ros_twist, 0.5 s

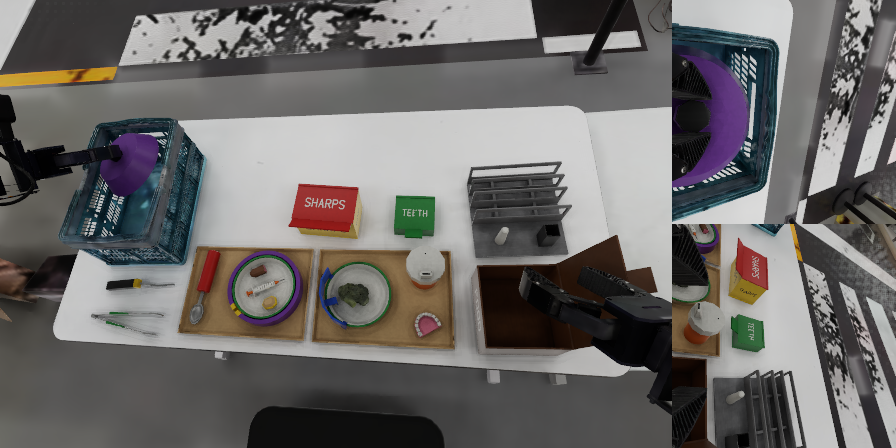R 319 -395 284, 66 39 -64, 12 -90 -42, 84. L 634 422 183, 63 -31 -71, -11 -94 32, 29. Camera 143 -205 858, 41 16 -90, 4 -99 -16

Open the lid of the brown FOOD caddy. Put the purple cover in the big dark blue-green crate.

right_twist: {linear: {x: 0.000, y: 0.000, z: 0.000}, angular: {x: 0.00, y: 0.00, z: 0.00}}
right_gripper: {position: 0.084}
left_twist: {linear: {x: -0.002, y: -0.029, z: -0.114}, angular: {x: 0.40, y: 0.00, z: -0.01}}
left_gripper: {position: 0.000}
